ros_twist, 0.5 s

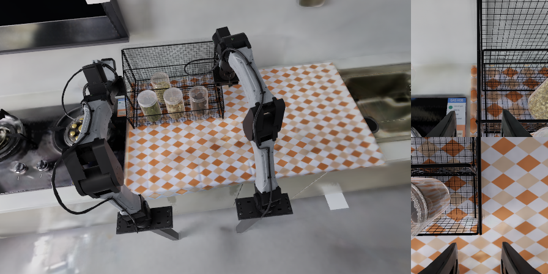R 447 -132 209, 24 2 -97, 1 -100 -2, 35. L 494 292 234, 85 2 -53, 3 -100 0, 36. Camera -152 -7 891, 48 -3 -88, -11 -99 -2

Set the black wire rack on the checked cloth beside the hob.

right_twist: {linear: {x: 0.000, y: 0.000, z: -0.002}, angular: {x: -0.01, y: 0.00, z: 0.00}}
right_gripper: {position: 0.036}
left_twist: {linear: {x: 0.000, y: 0.000, z: 0.000}, angular: {x: 0.00, y: 0.01, z: 0.00}}
left_gripper: {position: 0.036}
